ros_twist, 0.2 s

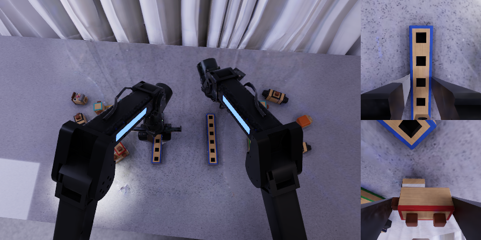R 550 -152 39, 35 -35 -87, 71 71 -1, 74. L 388 93 15, -18 1 -98, 0 100 1, 31. Camera 150 -6 709, 42 3 -91, 2 -100 -2

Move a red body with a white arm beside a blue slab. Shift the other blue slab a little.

right_twist: {linear: {x: -0.002, y: -0.001, z: 0.001}, angular: {x: 0.00, y: 0.00, z: 0.00}}
right_gripper: {position: 0.061}
left_twist: {linear: {x: 0.000, y: 0.000, z: 0.000}, angular: {x: 0.00, y: 0.00, z: 0.00}}
left_gripper: {position: 0.018}
